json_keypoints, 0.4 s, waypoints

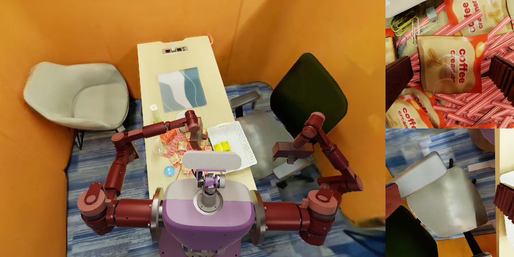R 308 -417 165, -2 -2 -100, 3 100 -3, 92. L 450 13 35, -7 -20 -98, -99 11 5, 75. Camera -91 45 1225, 47 1 -88, 2 -100 0
{"right": {"points": [309.8, -413.7, 285.3, 306.3, -472.6, 166.8, 309.4, -360.7, 164.0]}, "left": {"points": [458.5, 36.8, 152.6, 403.2, 18.4, 37.4, 497.7, 8.0, 33.0]}}

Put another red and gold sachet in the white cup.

{"right": {"points": [309.6, -413.5, 285.2, 306.2, -472.6, 166.7, 309.3, -360.7, 163.8]}, "left": {"points": [463.4, 36.9, 148.4, 404.4, 18.7, 35.2, 497.9, 8.0, 27.6]}}
